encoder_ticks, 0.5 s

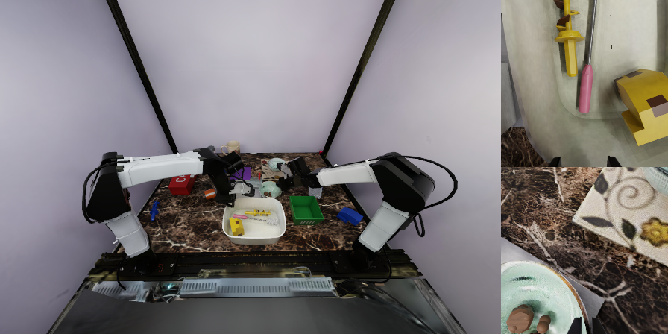R joints 35 97 52 -2 -4 13, 350 -143 71, 52 44 -73, 45 -87 -20, 8. L joints -54 100 84 -63 7 40, 195 90 131, 1 -23 -97, -100 9 -3, 33. Camera -170 14 643, 76 -1 -65, -1 -100 0
2452,3152,2643,2029,2001,2191,8,1430,3187,3007,1334,2126,2507,33

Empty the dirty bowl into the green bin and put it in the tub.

2390,3026,2705,1806,1990,2209,0,1467,2969,2846,1360,2044,2270,32
